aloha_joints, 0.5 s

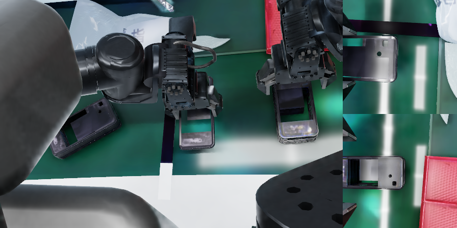R joints -45 -50 68 -91 -130 55 -65, 366 -232 104, 0 0 -100, 11 -99 0, 94. L joints -48 15 -87 -80 136 16 75, 337 -38 52, -1 0 -100, 7 -100 0, 73. Camera 4 -192 879, 36 23 -91, 8 -97 -21
[-0.844, 0.255, -1.527, -1.389, 2.379, 0.276, 1.302, 0.68, -0.790, -0.873, 1.180, -1.586, -2.272, 0.968, -1.137, 0.88]

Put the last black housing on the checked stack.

[-0.964, 0.472, -1.597, -1.544, 2.350, 0.619, 1.192, 0.57, -0.790, -0.877, 1.177, -1.589, -2.274, 0.968, -1.139, 0.88]
